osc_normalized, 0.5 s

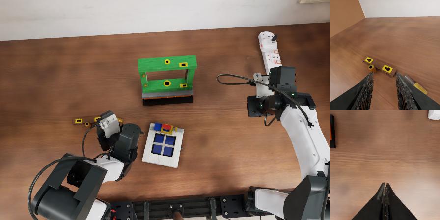R 316 -287 142, 35 1 -94, 2 -100 0, 0. L 307 250 72, 73 56 -38, 52 -83 -22, 36. Camera 27 34 909, 36 -2 -93, -6 -100 -1

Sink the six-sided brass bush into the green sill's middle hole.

[0.000, 0.001, 0.008, 0.002, -0.007, 0.000, 1.00, 0.032, 0.151, -0.039, -0.114, -0.325, 0.227, 0.24]
